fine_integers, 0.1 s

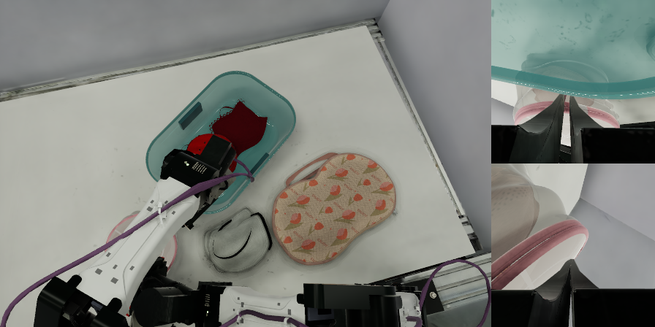R 238 230 108, 52 76 -39, -10 51 85, 0. L 299 119 81, 12 26 -96, -83 -51 -24, 9. Camera 141 -3 792, 32 -8 -94, -25 -97 0
23819,23041,10801,2439,22468,13187,0,29854,11854,8133,-25033,13671,280,858

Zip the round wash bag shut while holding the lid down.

23267,21584,8224,2439,22731,12889,0,28075,11419,7774,-24378,15517,675,0
